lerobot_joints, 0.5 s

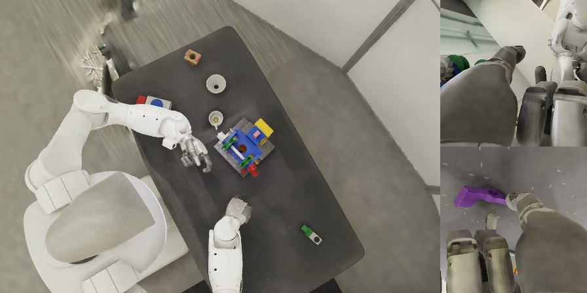R joints 95 -52 -38 108 -100 4 -26, 409 -154 29, 3 -5 -100, -96 -28 -1, 25, tips -48 -81 195, -44 -110 193, -23 -77 97, -4 -81 91, 15 -88 82. L joints 41 -44 21 82 13 43 -21, 373 40 184, -25 -73 64, 19 -68 -71, 28, tips -44 79 197, -42 115 196, -21 75 100, -1 76 94, 18 83 84. Camera 385 -87 1322, 8 14 -99, 87 -50 0
{"right_j1.pos": 94.8, "right_j2.pos": -51.8, "right_j3.pos": -37.6, "right_j4.pos": 107.9, "right_j5.pos": -100.1, "right_j6.pos": 3.6, "right_j7.pos": -26.3, "right_grip.pos": 26, "right_thumb_x.pos": -47.8, "right_thumb_y.pos": -80.5, "right_thumb_z.pos": 194.7, "right_index_x.pos": -43.6, "right_index_y.pos": -110.3, "right_index_z.pos": 193.4, "right_middle_x.pos": -23.1, "right_middle_y.pos": -77.4, "right_middle_z.pos": 96.7, "right_ring_x.pos": -3.6, "right_ring_y.pos": -80.5, "right_ring_z.pos": 90.8, "right_little_x.pos": 15.5, "right_little_y.pos": -87.7, "right_little_z.pos": 82.0, "left_j1.pos": 40.9, "left_j2.pos": -44.4, "left_j3.pos": 21.2, "left_j4.pos": 82.1, "left_j5.pos": 12.6, "left_j6.pos": 43.1, "left_j7.pos": -20.9, "left_grip.pos": 28, "left_thumb_x.pos": -44.0, "left_thumb_y.pos": 78.9, "left_thumb_z.pos": 197.0, "left_index_x.pos": -42.2, "left_index_y.pos": 114.8, "left_index_z.pos": 195.9, "left_middle_x.pos": -20.6, "left_middle_y.pos": 75.4, "left_middle_z.pos": 100.5, "left_ring_x.pos": -1.0, "left_ring_y.pos": 76.1, "left_ring_z.pos": 94.2, "left_little_x.pos": 18.2, "left_little_y.pos": 82.8, "left_little_z.pos": 84.5}

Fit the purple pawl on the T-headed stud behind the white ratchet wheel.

{"right_j1.pos": 93.5, "right_j2.pos": -51.4, "right_j3.pos": -38.0, "right_j4.pos": 106.7, "right_j5.pos": -101.5, "right_j6.pos": 1.6, "right_j7.pos": -25.9, "right_grip.pos": 28, "right_thumb_x.pos": -47.8, "right_thumb_y.pos": -80.6, "right_thumb_z.pos": 194.6, "right_index_x.pos": -43.6, "right_index_y.pos": -110.2, "right_index_z.pos": 193.4, "right_middle_x.pos": -23.1, "right_middle_y.pos": -77.5, "right_middle_z.pos": 96.7, "right_ring_x.pos": -3.6, "right_ring_y.pos": -80.5, "right_ring_z.pos": 90.8, "right_little_x.pos": 15.5, "right_little_y.pos": -87.7, "right_little_z.pos": 82.0, "left_j1.pos": 40.9, "left_j2.pos": -44.4, "left_j3.pos": 21.2, "left_j4.pos": 82.1, "left_j5.pos": 12.6, "left_j6.pos": 43.1, "left_j7.pos": -20.9, "left_grip.pos": 31, "left_thumb_x.pos": -43.8, "left_thumb_y.pos": 79.4, "left_thumb_z.pos": 196.8, "left_index_x.pos": -42.1, "left_index_y.pos": 114.4, "left_index_z.pos": 195.8, "left_middle_x.pos": -20.6, "left_middle_y.pos": 75.4, "left_middle_z.pos": 100.5, "left_ring_x.pos": -1.0, "left_ring_y.pos": 76.1, "left_ring_z.pos": 94.3, "left_little_x.pos": 18.2, "left_little_y.pos": 82.8, "left_little_z.pos": 84.5}
